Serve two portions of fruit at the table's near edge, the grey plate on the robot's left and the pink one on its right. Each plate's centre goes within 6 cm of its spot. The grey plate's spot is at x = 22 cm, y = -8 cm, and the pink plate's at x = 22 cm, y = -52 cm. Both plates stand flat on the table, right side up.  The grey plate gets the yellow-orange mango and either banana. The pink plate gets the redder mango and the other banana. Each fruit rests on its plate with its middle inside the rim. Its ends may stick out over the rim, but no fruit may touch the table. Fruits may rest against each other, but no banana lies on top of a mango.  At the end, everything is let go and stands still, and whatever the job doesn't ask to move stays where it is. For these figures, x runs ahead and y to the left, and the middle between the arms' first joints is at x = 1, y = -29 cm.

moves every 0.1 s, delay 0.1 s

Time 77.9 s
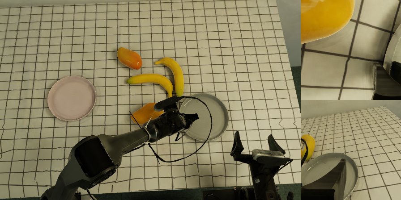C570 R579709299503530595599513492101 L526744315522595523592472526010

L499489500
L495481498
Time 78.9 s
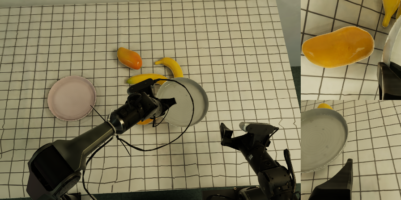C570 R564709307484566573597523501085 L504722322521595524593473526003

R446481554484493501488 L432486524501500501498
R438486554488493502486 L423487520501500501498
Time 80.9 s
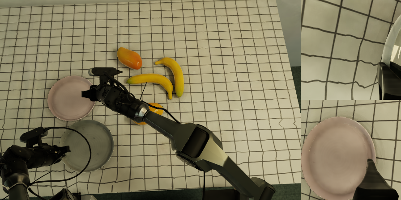C570 R452728343461582542592536515037 L422733287522595522593473525003

R500496504 L503498500
R501497503 L503499500
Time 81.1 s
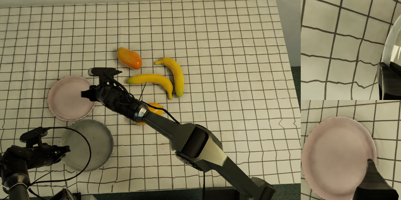C570 R451728344461582542592537515037 L423732287522595523593472525003

R501498503
R501499502
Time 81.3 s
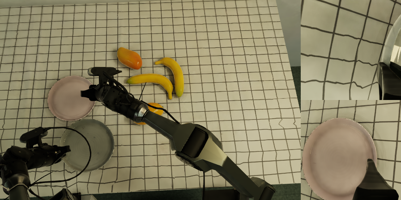C570 R451727344461581543592536515037 L423732287523594523592471526003

hold
hold
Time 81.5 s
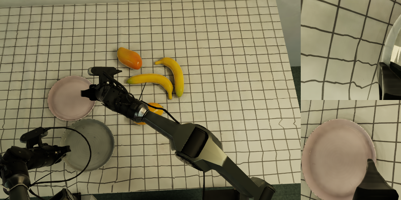C570 R451727344461581543592536515037 L423732287523594523592471526003

hold
hold
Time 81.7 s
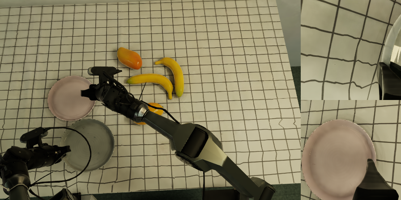C570 R452727344461581544592536515037 L423732287523594523592471526003

hold
R497509502 L501507501
R494519504500500499500 L503513502
R490528506 L504521504
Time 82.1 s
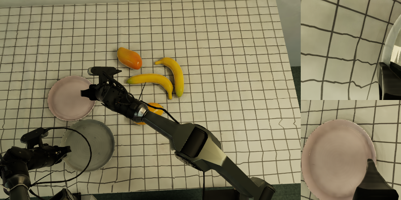C570 R451728345461581544592536515037 L424733286524594523592470526003

R487534507 L505525507
R486532506500499500487 L504524507
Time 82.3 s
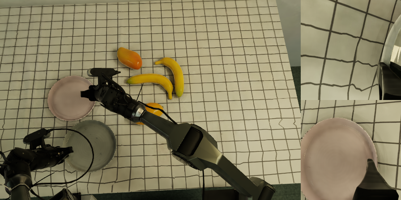C570 R450733346462582544593535515037 L425736287524594524592470526003

R487528505501499500487 L504522506
R490518504501499501494 L502517505
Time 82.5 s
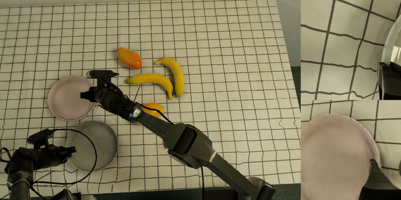C570 R448740347463582544593535515028 L426740287524594523592470526003

R492511502 L501513504
R495504501501500501489 L500509503
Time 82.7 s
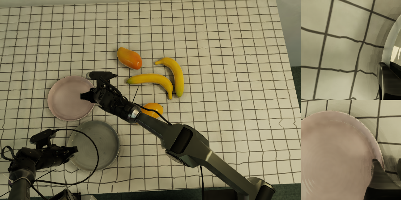C570 R447743348463582544593534515025 L427742288525594524591469526003

R496500500501500501489 L499507501
R497500500500500500481 L498505500499500502516
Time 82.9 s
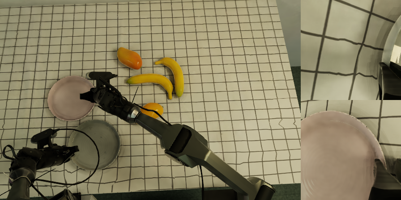C570 R446744348462581544593535515017 L427743289525594524591469526003

R498500500500499500486 L497504500499500502516
R502491498500500498500 L495495498499500502510
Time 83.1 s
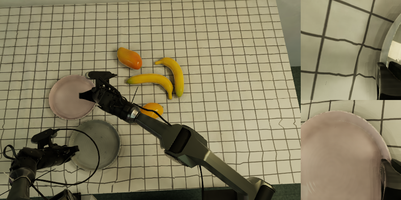C570 R445743349461581545592536515003 L427743289525594524591469526012

R505484495499499495500 L494484496
R517465492499499494500 L493473498500503502500
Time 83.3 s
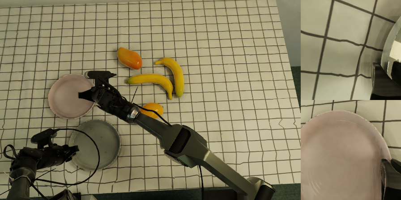C570 R445742349462581545592535515003 L427743289524594524592470527018

R527448490500497494498 L495465499501506502500
R540443504502496497498 L503465506503512503500
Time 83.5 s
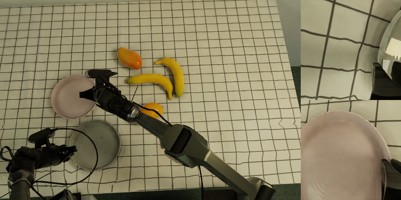C570 R449738347467584544594530515003 L426739288523594524593471524018

R549441520504495499498 L511468512504517503500
R559452537504496499498 L521475521505521504500
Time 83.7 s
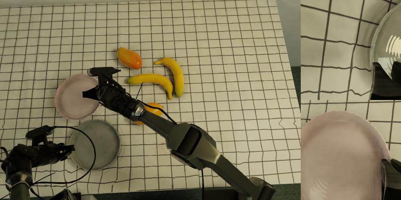C570 R455729346468585543595527518003 L426733290523594524594472518018

R565463547503496499498 L528479526506523505500
R568473544502496498498 L534485531507524505506
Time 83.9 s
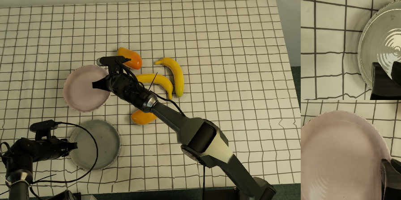C570 R466722353469585543595525520003 L430729293525594524596474504018

R569478538502495497498 L536490534507524506506
R570481530501494497498 L538493539508524506508
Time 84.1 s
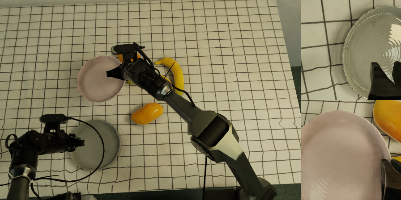C570 R478720361471586542595522521003 L436727298526594522596476489022

R572482526501494497498 L539493542508524506505
R574485520501494498498 L541493544509525506508
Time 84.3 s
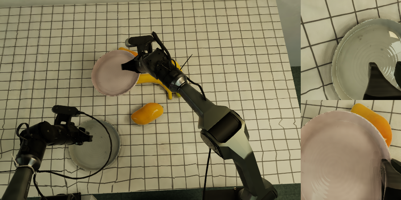C570 R490718367473587541595519523003 L442727304526594521594479474026

R576487514500494498498 L543493545509526506506
R577490507500494499498 L548492549510529507508
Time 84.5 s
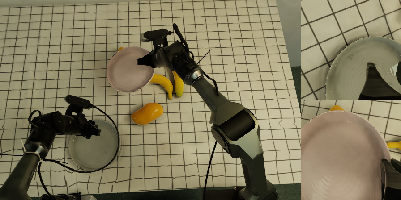C570 R504717370474589539595516526003 L449726311527594521590483460031

R577492502500494499498 L553491552511532508506
R576495494500495500498 L555491554512534508510
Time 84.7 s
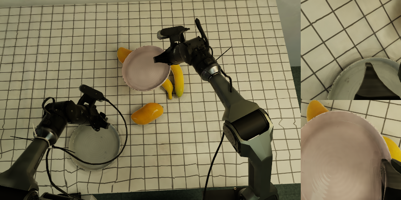C570 R517717371475590536595515529003 L457726319527594520583488445037

R575497488500495500498 L556491554512535508508
R573500480500495501498 L556493552512536508511
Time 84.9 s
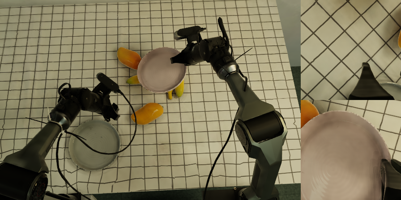C570 R531717370475591533594515531003 L466725329527594521571495430043

R571501475500496502498 L556495550511536508508
R567504467501496503498 L556498549510536508509
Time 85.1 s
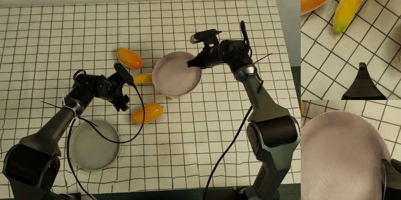C570 R544719366474592530593515533003 L476724339528594522555503417050

R564505462501497504498 L555501549510536509506
R558508454502498505498 L546503540509531508506
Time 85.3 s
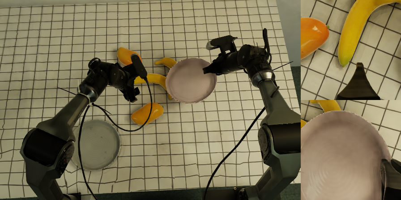C570 R556720360472592528592517534003 L485725348529593521537509408056

R553510449503499506498 L536503532507525507500
R544512443504500507498 L520501517504515504500
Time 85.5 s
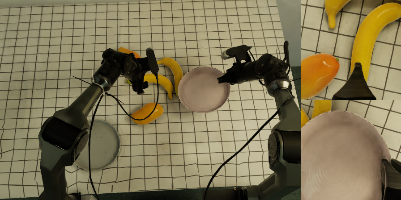C570 R567722351469592526591520535003 L493726356529594520519515403060

R537514439505501507498 L508498507502507503500
R526516435507502507498 L501496502501503501500
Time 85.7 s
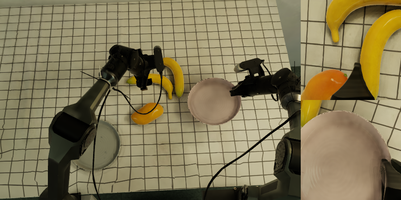C570 R574725341466590526590524535003 L496728359529594519511516402060

R518518432508504508498 L500495501
R508516442508504507498 L500495501
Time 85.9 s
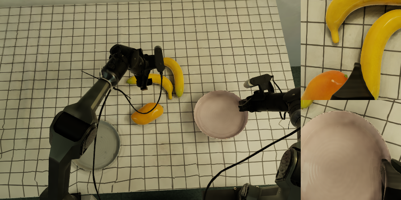C570 R579728329462588529590527534003 L496728359528594519510516402060

R502512454508504505498 L500495501
R499505476506503503498 L500496501
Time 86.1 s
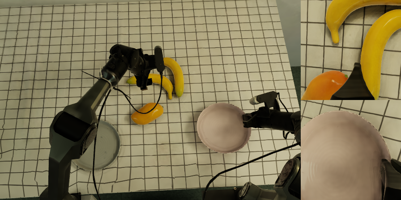C570 R581732318460586532590530533003 L496727359528594519510517402060

R499500491505502502498 L500497501
R500497500503502501498 L500498500
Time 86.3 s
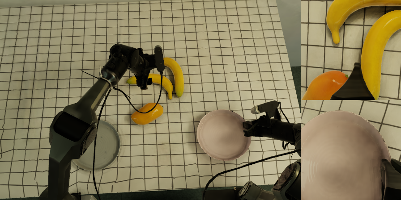C570 R581733314459584535589530533003 L496727359528594519510517402060

R500497502503502501498
R499497502
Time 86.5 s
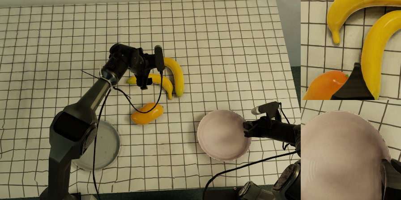C570 R582733314459584536590530533003 L496727359528594519510517402060

R499497502
R499498502
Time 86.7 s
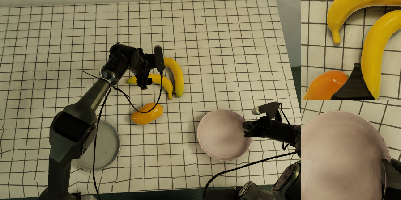C570 R582732314459583537590530533003 L496727359528594519510517402060

hold
hold
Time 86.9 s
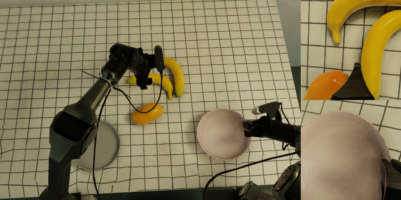C570 R581732314459583538590530532003 L496727359528594519510517402060

hold
hold
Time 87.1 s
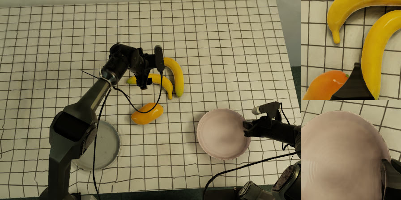C570 R581732314459583538590530532003 L496727359528594519510517402060

R498506500 L501508502
R495513501 L503518504
R493520503 L504529506
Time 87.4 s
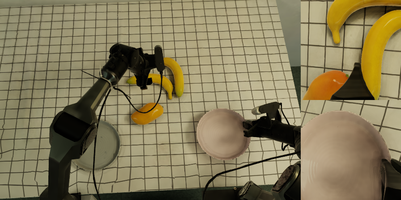C570 R581733314459582539590530532003 L496727359528594519509517402060

R492526504 L505539508501500500500
R492525504 L506539507
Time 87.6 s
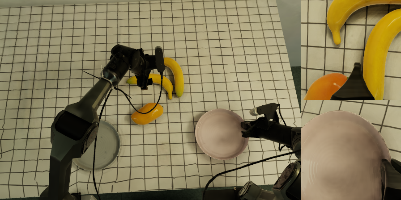C570 R580736314459582539590530532003 L497731360528594520509518402060

R493523504 L506535507
R494518503 L505526505
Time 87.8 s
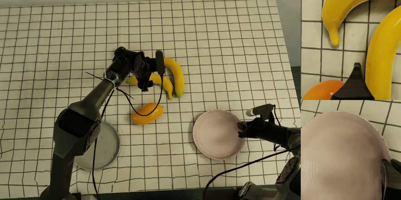C570 R579739315459582539590530532003 L497737361527594520509518402060

R496514501 L504519504
R500512499498498498498 L504513502500499499489
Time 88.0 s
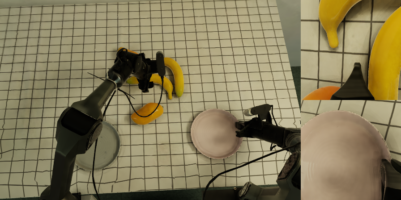C570 R577741316457581540590532531003 L498741362527594520508518402060

R501510498498498497498 L503510502499499499489
R502509498498498497516 L503507501499499499471
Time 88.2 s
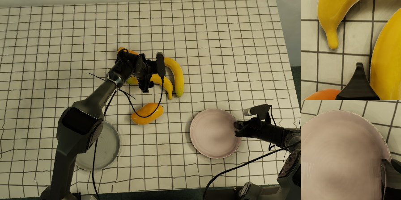C570 R576741316457581540589533531003 L498742362527594520508519402053

R502507498499498496516 L503504501499499499475
R506497496498498497511 L502491499500499499463
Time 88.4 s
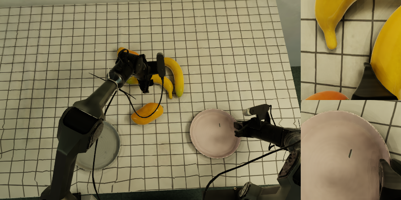C570 R577742316458582540590531531012 L498743362527594520508518402037

R506486495 L500480497500499499466
R502467503498500497500 L490462486498495499467
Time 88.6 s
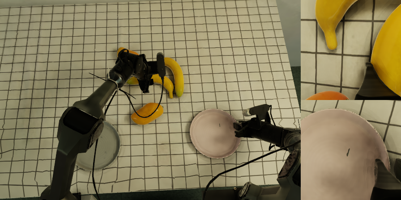C570 R578742316459582539590530531018 L498743362527594519508518402034

R496452513498501495500 L480446478497491498467
R476457529497503492500 L463451465495483499490
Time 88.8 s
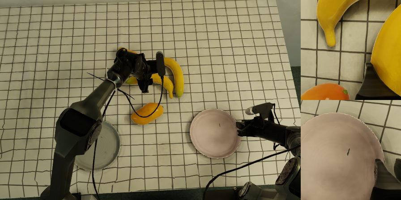C570 R579736317461583540591528531018 L497736360527594519510517402034

R459469540495503491500 L449465456493478499490
R451482548496505489512 L438484450491474500490
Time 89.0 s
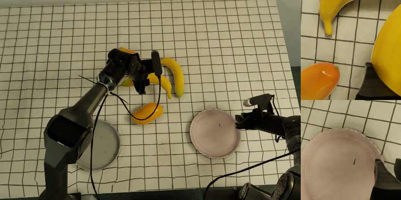C570 R573729321464585538592525531018 L492727353526595519517515403034

R451487553498507488512 L434494450491472500490
R451491555498508487516 L434497452492472499490
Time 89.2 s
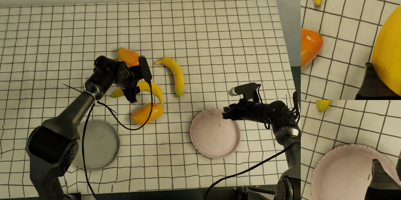C570 R564725328469588535593521529026 L482724342523596516531509405034

R449493556498507488511 L435497452493472499490
R449494556499507487515 L436498452493472499490
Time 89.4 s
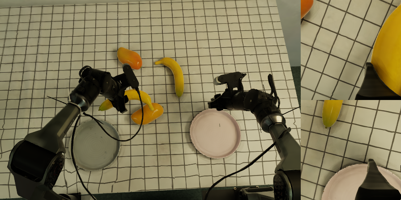C570 R555724336477591534595515526037 L471723333520597514544504410034

R448496555499506487511 L437499451493472499490
R448501552498506487513 L437503450493472499490
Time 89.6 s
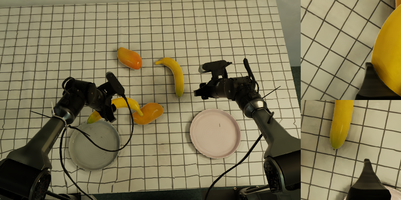C570 R546723345484593534597509522047 L460722324518597514557501418034

R448504551498506487509 L436507448492472499490
R457506543498505489509 L447510455492476499490
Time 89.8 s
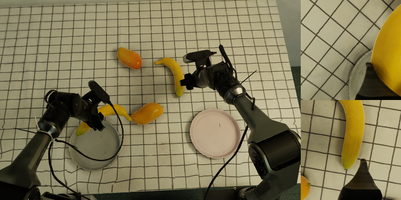C570 R536724354491594532598502520055 L449722315515598514569499428034

R465507535499504491505 L458511462493480498490
R481505521500503494500 L477507478496487498490
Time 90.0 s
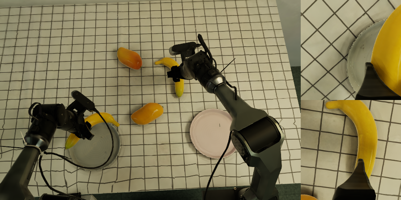C570 R528725360498595531598497517060 L440724307514598511578496437034

R491502511501502496500 L491503490498493498490
R497500505 L498501497499497499490
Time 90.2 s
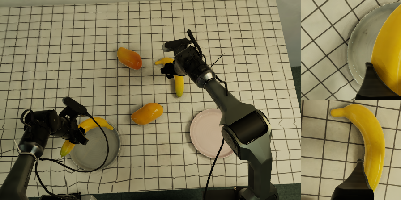C570 R525726363501595530599494516061 L437725303513599510582495443034

R498499504 L500501498
R498499504
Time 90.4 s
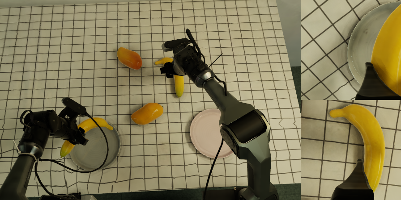C570 R526726363502595530599494515061 L436725303513599510582495443034

R498499504
R498500503
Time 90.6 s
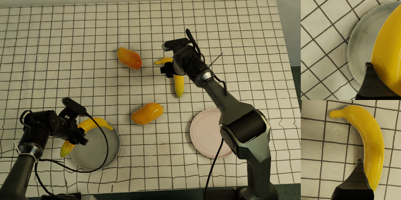C570 R526726364502595530599493515061 L436725303513599510582495443034

R498500502
hold
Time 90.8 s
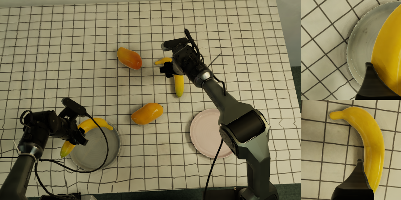C570 R525726364503595531598492515061 L436725303514599510582494444034

hold
hold
